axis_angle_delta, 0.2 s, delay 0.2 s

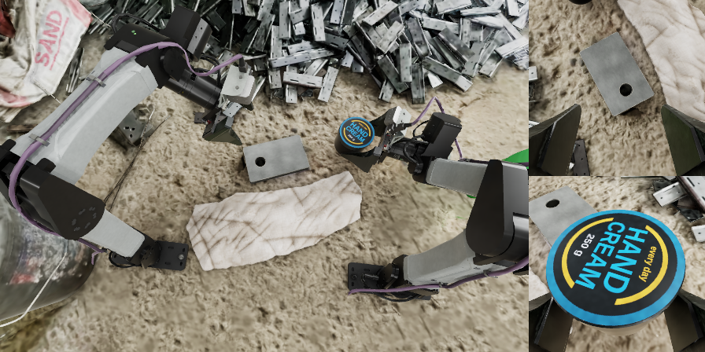R 348 -199 69, 31 94 -14, 94 -32 -6, 84. L 304 75 208, -13 -79 -60, -99 15 1, 87. Camera 38 -16 718, 28 6 -96, 11 -99 -3

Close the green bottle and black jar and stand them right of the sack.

right position: 1.5 -7.0 -0.2; rotation: -0.05 -0.15 -0.99 13.5; gripper: 7.3
left position: 0.0 0.0 0.0; rotation: 0.88 0.01 0.48 0.1; gripper: 8.7
